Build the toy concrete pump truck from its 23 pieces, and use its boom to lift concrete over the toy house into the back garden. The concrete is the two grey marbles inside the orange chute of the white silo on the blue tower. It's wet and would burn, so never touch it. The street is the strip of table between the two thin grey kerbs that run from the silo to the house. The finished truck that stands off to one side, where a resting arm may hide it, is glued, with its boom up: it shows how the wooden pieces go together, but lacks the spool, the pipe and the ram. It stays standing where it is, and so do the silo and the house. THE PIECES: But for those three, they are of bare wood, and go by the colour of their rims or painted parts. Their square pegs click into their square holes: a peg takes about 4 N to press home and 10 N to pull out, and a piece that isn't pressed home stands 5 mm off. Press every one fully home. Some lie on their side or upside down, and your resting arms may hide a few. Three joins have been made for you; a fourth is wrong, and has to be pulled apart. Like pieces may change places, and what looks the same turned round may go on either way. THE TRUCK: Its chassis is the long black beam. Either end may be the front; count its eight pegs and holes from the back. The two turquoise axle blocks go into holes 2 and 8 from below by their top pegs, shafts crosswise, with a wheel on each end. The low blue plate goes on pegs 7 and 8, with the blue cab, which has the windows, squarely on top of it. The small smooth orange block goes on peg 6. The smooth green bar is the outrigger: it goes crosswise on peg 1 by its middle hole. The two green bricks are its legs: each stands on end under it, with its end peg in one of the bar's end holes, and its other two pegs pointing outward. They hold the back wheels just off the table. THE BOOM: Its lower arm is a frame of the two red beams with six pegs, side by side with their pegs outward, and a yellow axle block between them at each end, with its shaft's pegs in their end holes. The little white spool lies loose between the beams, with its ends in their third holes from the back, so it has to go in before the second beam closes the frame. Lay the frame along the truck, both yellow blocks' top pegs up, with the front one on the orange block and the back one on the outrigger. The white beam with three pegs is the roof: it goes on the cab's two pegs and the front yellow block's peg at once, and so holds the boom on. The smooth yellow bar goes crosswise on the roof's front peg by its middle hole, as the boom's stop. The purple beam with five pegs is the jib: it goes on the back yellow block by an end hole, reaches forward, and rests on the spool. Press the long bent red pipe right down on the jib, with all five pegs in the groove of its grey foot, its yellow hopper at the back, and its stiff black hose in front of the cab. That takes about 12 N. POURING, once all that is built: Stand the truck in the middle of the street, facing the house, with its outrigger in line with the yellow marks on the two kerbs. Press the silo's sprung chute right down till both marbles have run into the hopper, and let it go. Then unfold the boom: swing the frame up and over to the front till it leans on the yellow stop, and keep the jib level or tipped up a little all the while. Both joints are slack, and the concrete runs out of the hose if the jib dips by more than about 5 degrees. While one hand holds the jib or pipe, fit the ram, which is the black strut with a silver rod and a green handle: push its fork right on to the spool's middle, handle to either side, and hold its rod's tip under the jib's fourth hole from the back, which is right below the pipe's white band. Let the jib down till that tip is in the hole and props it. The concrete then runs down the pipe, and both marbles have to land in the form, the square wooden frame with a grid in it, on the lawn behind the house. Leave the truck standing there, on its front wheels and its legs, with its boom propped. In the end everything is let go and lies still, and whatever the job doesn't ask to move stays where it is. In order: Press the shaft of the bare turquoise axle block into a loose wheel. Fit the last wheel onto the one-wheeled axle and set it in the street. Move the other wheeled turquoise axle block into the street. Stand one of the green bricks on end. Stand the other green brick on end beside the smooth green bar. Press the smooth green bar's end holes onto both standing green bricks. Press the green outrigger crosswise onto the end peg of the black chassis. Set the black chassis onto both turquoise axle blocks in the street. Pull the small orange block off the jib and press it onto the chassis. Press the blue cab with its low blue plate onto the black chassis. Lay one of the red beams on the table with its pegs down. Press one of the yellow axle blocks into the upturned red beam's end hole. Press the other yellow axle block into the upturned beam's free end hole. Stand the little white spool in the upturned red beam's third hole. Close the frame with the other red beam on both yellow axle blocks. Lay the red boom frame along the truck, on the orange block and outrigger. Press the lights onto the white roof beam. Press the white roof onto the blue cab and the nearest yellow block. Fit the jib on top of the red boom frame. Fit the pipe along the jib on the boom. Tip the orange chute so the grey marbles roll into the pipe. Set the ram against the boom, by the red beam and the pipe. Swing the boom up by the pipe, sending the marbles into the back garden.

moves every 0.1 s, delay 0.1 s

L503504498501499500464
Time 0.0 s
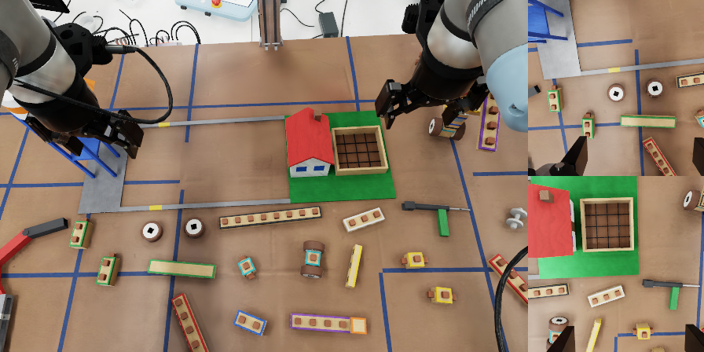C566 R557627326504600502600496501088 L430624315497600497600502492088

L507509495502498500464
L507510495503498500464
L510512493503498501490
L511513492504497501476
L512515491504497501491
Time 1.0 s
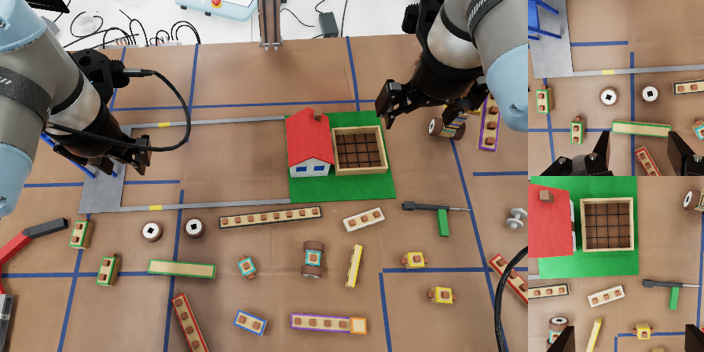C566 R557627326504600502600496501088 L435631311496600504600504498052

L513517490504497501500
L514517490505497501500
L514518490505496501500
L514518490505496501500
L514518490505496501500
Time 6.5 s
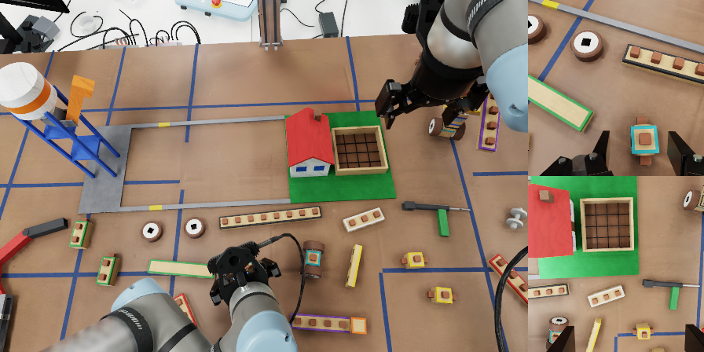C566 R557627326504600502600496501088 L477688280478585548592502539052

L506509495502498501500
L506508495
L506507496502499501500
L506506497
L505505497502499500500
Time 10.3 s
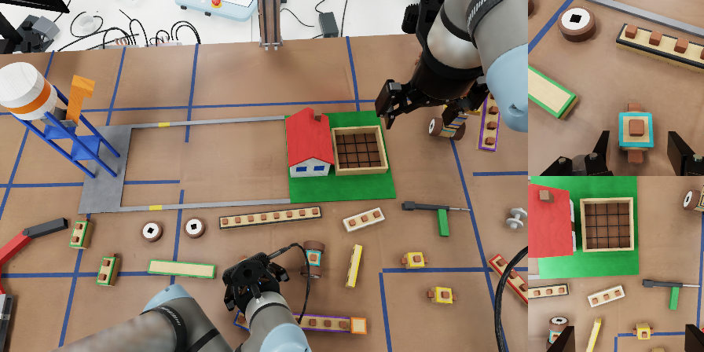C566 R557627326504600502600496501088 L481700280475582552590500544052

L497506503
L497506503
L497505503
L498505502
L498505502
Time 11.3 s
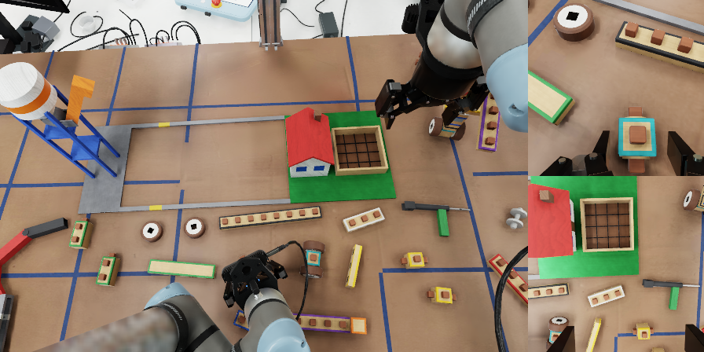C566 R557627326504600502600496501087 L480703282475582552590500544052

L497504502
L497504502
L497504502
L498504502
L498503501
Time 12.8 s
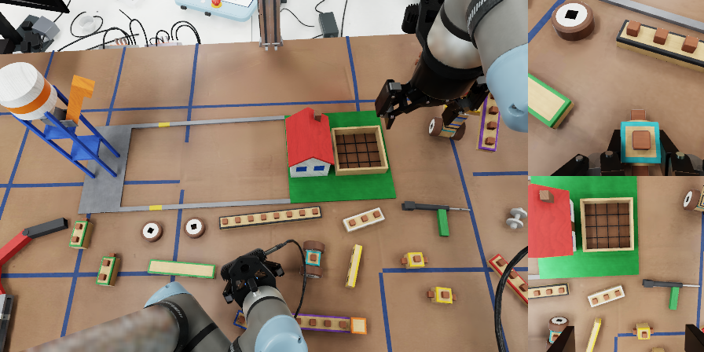C566 R557627326504600502600496501087 L479705283475582552590500544032

L500500500500500500468
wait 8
L500494500
L500489500
L498480500498502502490
L496473502497503503490
L492476504494508506490
L487480506491511508490
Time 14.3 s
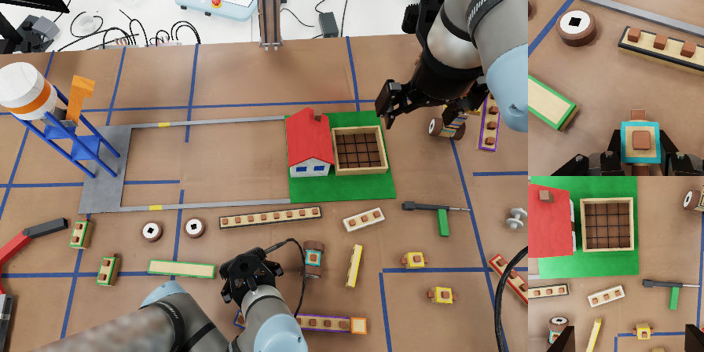C566 R557627326504600502600496501087 L478701283474582551590502543032

L487487506491512508490
L484491507490513509490
L482494507489515510490
L482496507489514510490
L481496508489515511490
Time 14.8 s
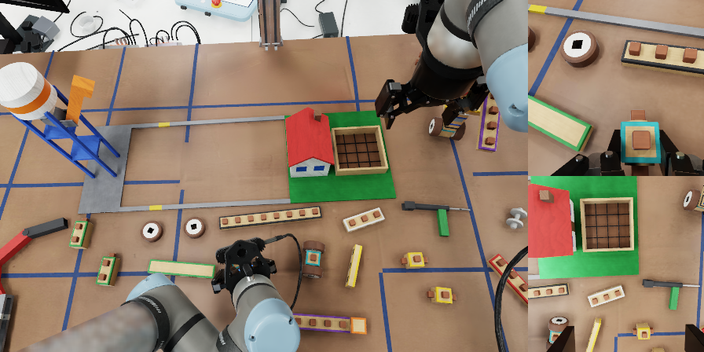C566 R557627326504600502600496501087 L474698284473584546594514530032

L480497508488516511490
L482497508489515510490
L481497508488516511490
L480497508488516511490
L481497508488515511490
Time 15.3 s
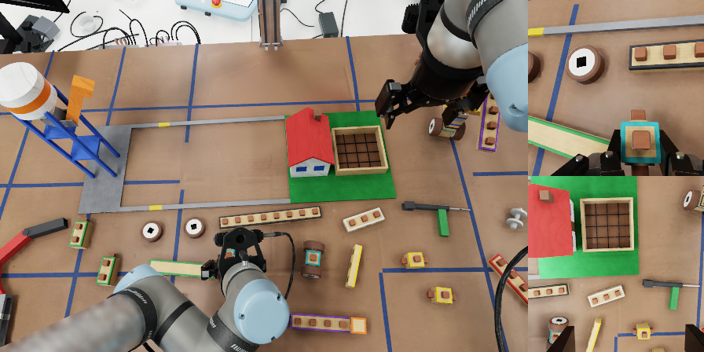C566 R557627326504600502600496501087 L468697286470586540595528512032

L481497508488516511490
L480497509487516512490
L481497508488515511490
L480497508488516511490
L480497509488516512490
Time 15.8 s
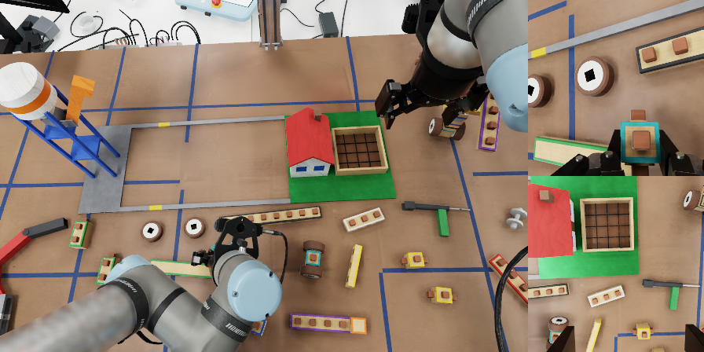C566 R557627326504600502600496501087 L462697289465587534591540492032

L481497508489515511490
L480497509488516511490
L479497509488516511490
L481497508488515511490
L480497508488516511490
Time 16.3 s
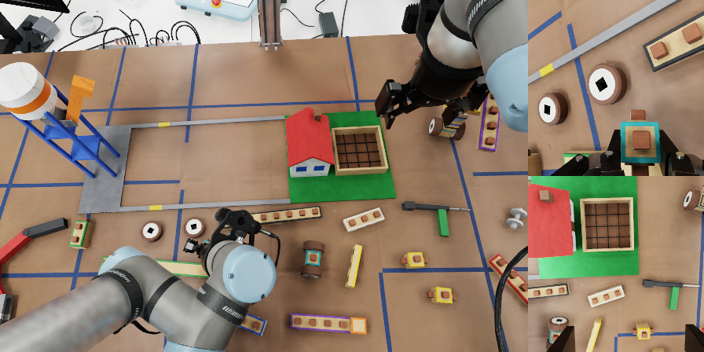C566 R557627326504600502600496501087 L456696291460587530583548472032

L479497509488516512490
L481498508488515511490
L480498508488516512490
L479498509487517512490
L480498508488515511490
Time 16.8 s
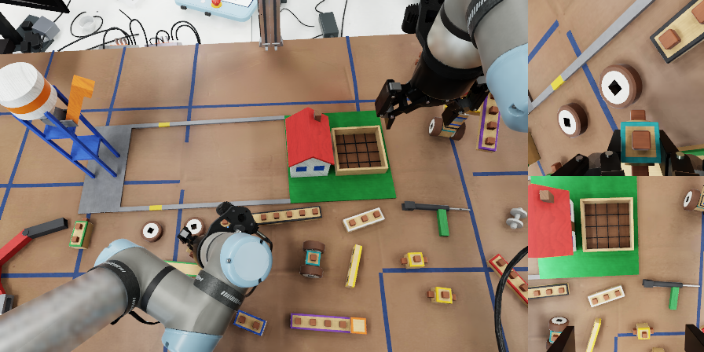C566 R557627326504600502600496501087 L450696293454585526571553453032

L480498509488516511490
L479497509488516512490
L481497508489515511490
L480497508488516512490
L479498509487516512490
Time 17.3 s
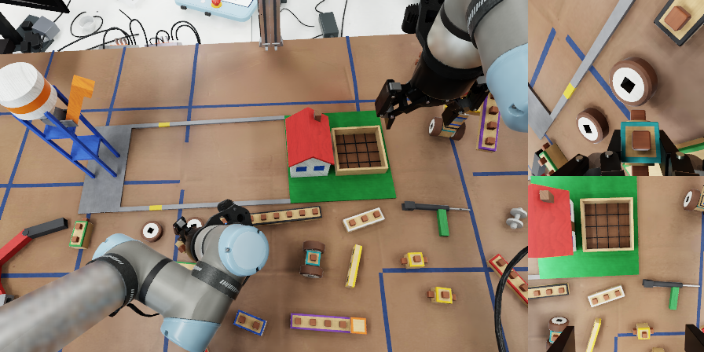C566 R557627326504600502600496501087 L444695295448582524555554436032

L480498508488515511490
L480498509488516511490
L479497509487516512490
L481497508488515511490
L480497509488516512490
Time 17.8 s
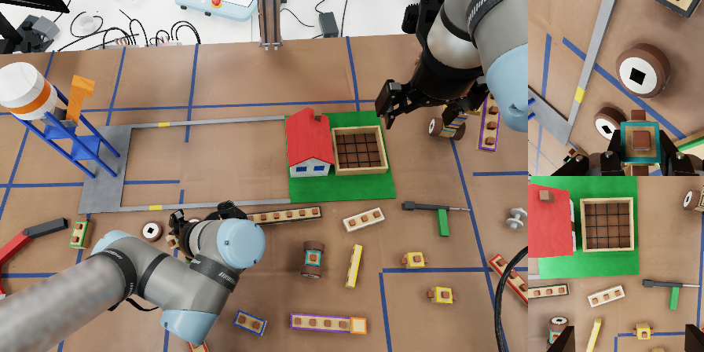C566 R557627326504600502600496501087 L437695298442578523536550421032

L479497509488516512490
L480498508489515511490
L479498508488516511490
L479498508487516512490
L480498508488515511490
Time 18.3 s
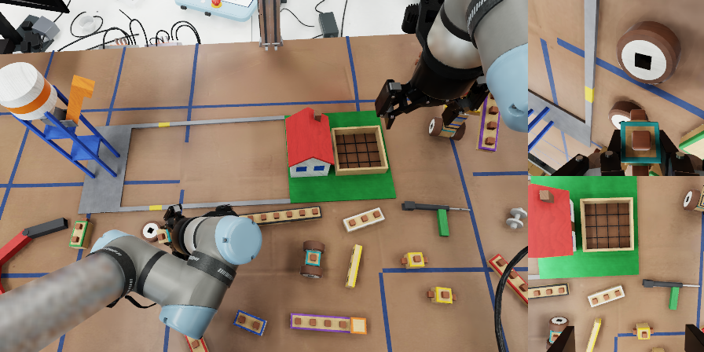C566 R557627326504600502600496501087 L431694300437574524517543411032

L480498508488516512490
L479498508488516512490
L480499507488515511490
L480499507488515511490
L481499507489514511490
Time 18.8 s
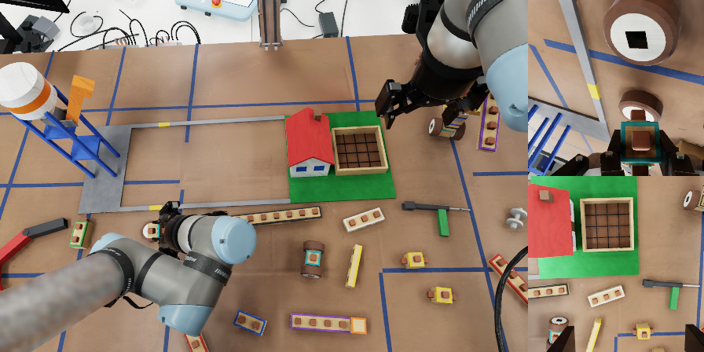C566 R557627326504600502600496501087 L425693303432569526497532405032

L482498507489513510490
L485498506491512509490
L486498506492511508490
L487499505492510507490
L488499505493509507490
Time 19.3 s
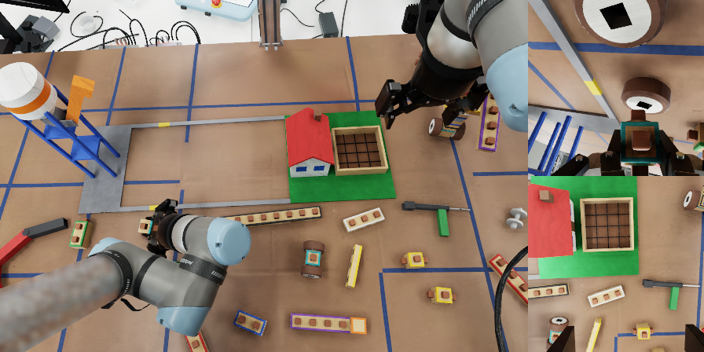C566 R557627326504600502600496501087 L420693305429564528481521404032

L489499504493508506490
L490499504494508506490
L491499504495507505490
L493499503496506504490
L493499503496505504490
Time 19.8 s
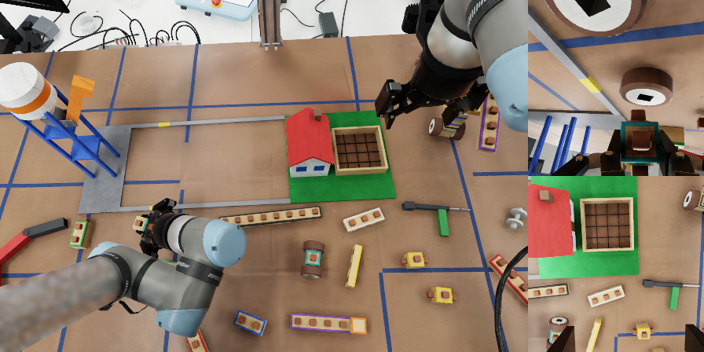C566 R557627326504600502600496501087 L417693306427562530472513405032

L494499502497505504490
L494499502497504504490
L494499502497504503490
L495500502497504503490
L495500502497504503490
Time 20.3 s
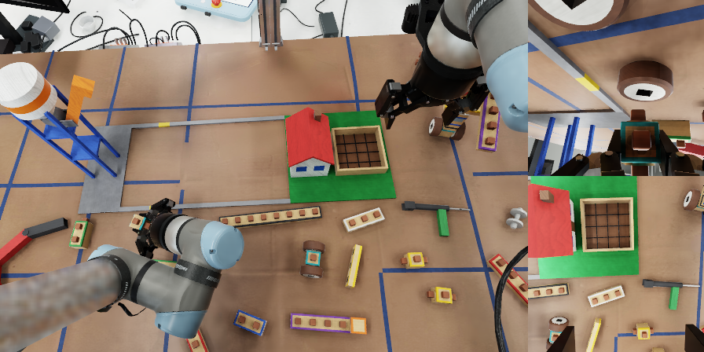C566 R557627326504600502600496501087 L416692307426560532466508406032

L495500502497503503490
L495500502497503503490
L496499502498503502490
L496499502498503502490
L496499502498503502490
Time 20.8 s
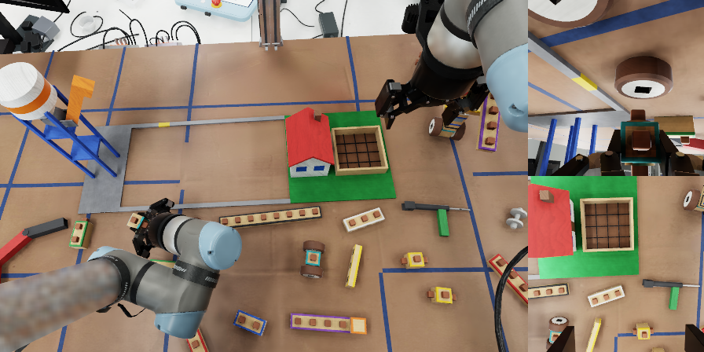C566 R557627326504600502600496501087 L414692308426559533463505407032

L496499501498503502490
L496500501498503502490
L496500501498503502490
L496500501498503502490
L496500501498502502490
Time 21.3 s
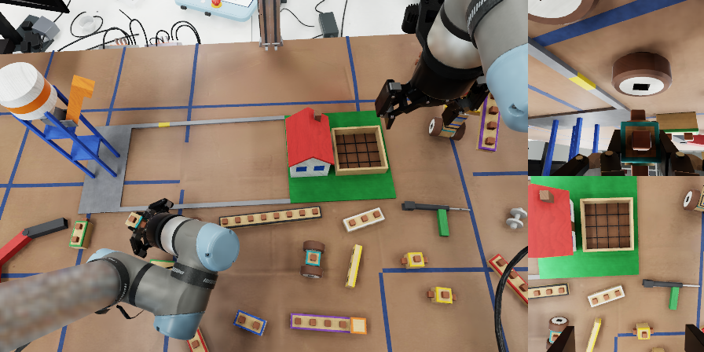C566 R557627326504600502600496501087 L413692308426558534460502408032

L497499501
L498499501
hold
hold
hold
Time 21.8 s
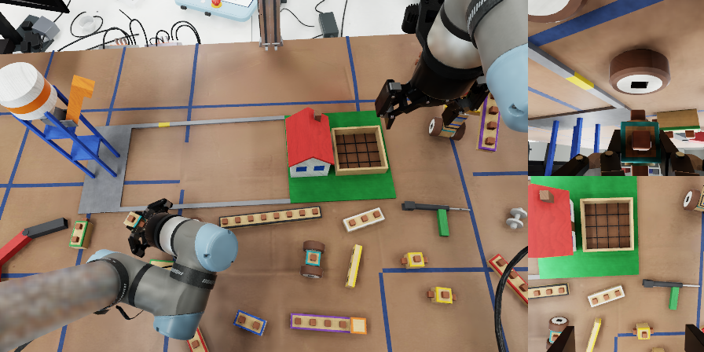C566 R557627326504600502600496501087 L412692308426558534459500409032

L502500500
L505501499
L507501498
L507501498
L507501497
L507501497500501500490
L507501497
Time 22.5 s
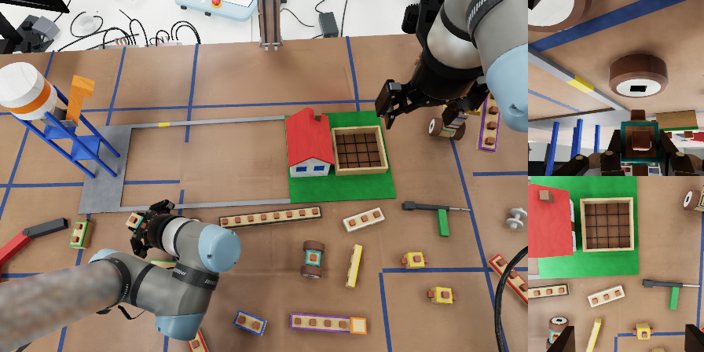C566 R557627326504600502600496501087 L414692307425557534459500409032

L507501498
L506501498
L506502498
L505501498
L505501498
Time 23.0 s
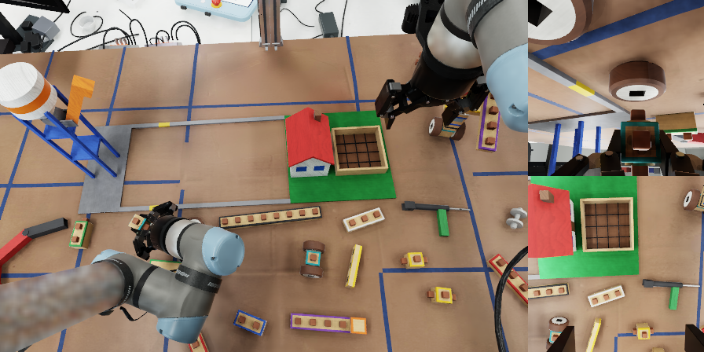C566 R557627326504600502600496501087 L415693307426557534458499409032

L505501498
L505501498
L505501499
L504501499
L504501499
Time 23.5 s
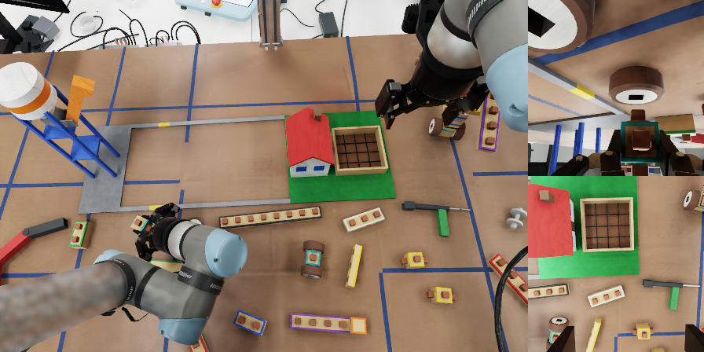C566 R557627326504600502600496501087 L416693306426557534458499409032

L504502499
L504502499
L504503499
L503503499
L503502499
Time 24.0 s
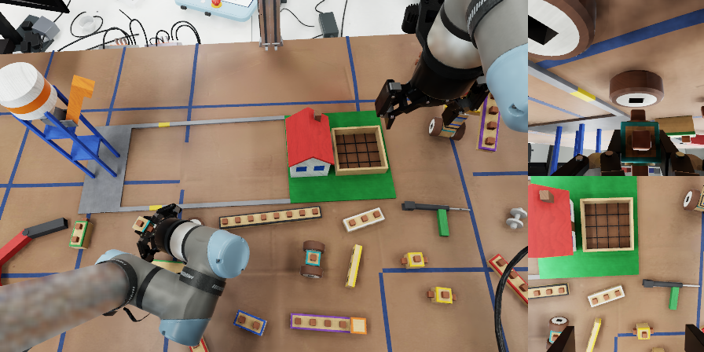C566 R557627326504600502600496501087 L417694306426557534458499409032

L502501500
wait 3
L501501500
L501502500
L500504500
L500504500
L500505500
